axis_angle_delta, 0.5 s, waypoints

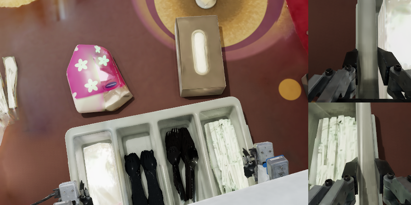R 209 -251 76, 60 -4 -80, -7 -100 0, 21. L 247 231 76, 60 -5 -80, -7 -100 1, 23. Camera 109 51 1209, 26 -7 -96, -27 -96 0

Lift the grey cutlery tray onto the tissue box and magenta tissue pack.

right position: -0.1 0.0 1.8; rotation: -0.95 -0.08 -0.30 0.1; gripper: 0.0
left position: -0.1 0.2 1.9; rotation: 0.98 0.18 -0.03 0.5; gripper: 0.0
